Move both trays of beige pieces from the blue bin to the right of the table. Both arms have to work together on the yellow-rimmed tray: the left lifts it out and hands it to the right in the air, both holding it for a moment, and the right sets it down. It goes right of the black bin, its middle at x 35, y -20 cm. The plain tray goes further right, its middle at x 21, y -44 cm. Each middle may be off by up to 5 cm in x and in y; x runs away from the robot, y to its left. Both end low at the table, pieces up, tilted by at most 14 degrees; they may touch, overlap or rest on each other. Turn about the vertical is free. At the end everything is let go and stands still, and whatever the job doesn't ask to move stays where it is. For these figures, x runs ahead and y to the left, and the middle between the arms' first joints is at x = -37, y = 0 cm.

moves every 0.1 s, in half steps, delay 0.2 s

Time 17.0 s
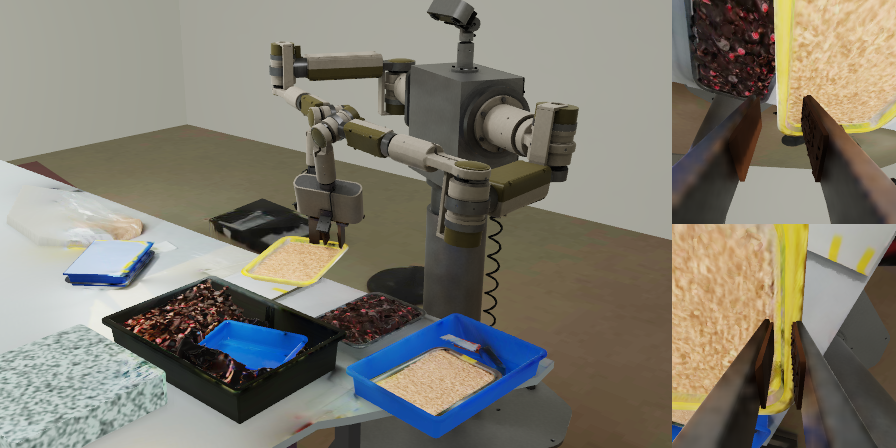C520 R488677698501600497537503593012 L500663665508591541406493534030

hold
R488500498
R453502494498506499490
R409506492498514499490
R370510499500518500490
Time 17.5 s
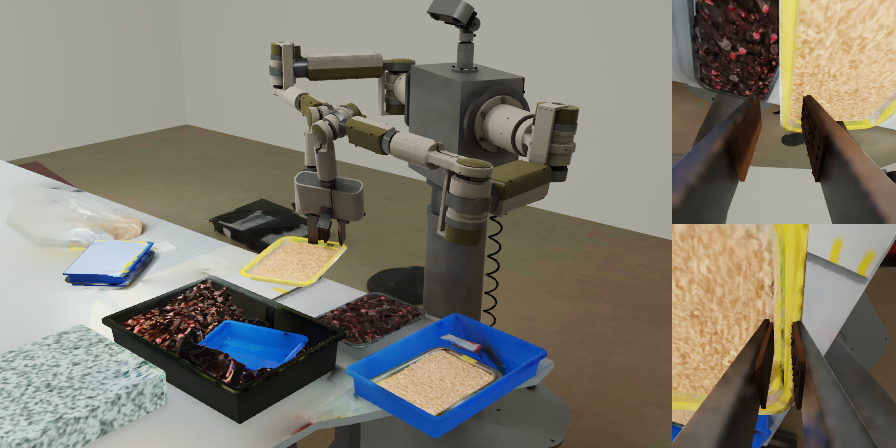C520 R484677697501600496537503593012 L500663665508591541406493534030

R342514513500522500490
R323518531499524502490
R317520552499526502490
R325522570500526500490
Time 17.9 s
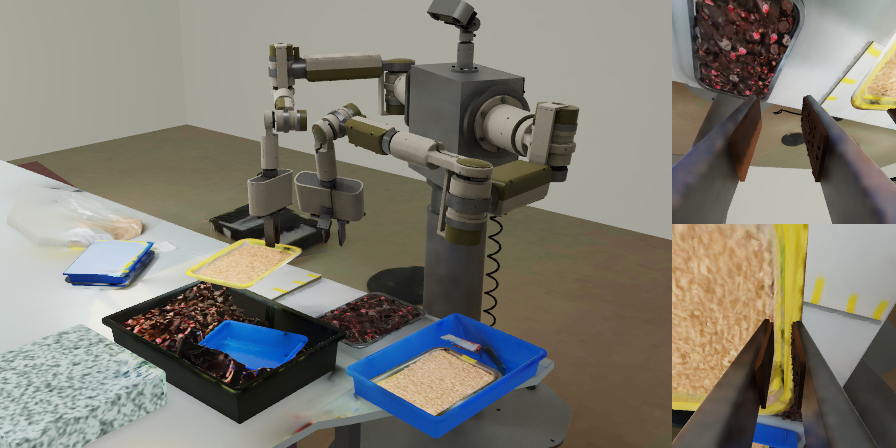C520 R451680699500600495551504586012 L500663665508591541406493534030

R340522582502524501490
R368520582502520501490
R404514569502514501490
R446508544502508501490
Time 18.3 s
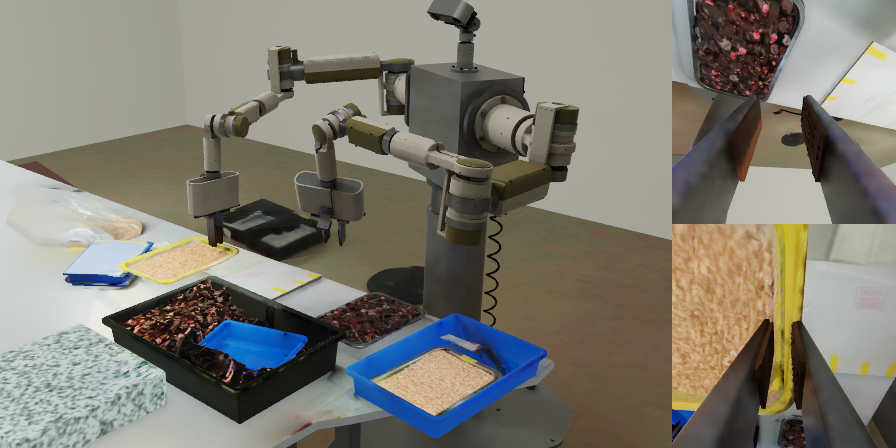C520 R417685715499600496565504576012 L500663665508591541406493534030

R481504517
hold
hold
hold
